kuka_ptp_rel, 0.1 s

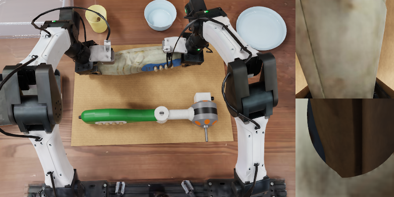R joints 15 133 106 -59 -12 -76, 438 -107 44, 1 22 -98, 100 0 1, 44. L joints -2 126 93 -56 19 89, 415 192 51, 1 -35 -94, -100 -1 0, 49. Camera 14 20 917, 31 0 -95, -2 -100 -1

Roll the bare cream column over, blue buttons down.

R: PTP_REL {A1 0.08, A2 -2.15, A3 -4.33, A4 5.50, A5 0.54, A6 -0.09}
R: GRIP(0.0)
L: PTP_REL {A1 0.01, A2 -1.95, A3 -3.84, A4 5.32, A5 -0.13, A6 0.10}
L: GRIP(8.4)
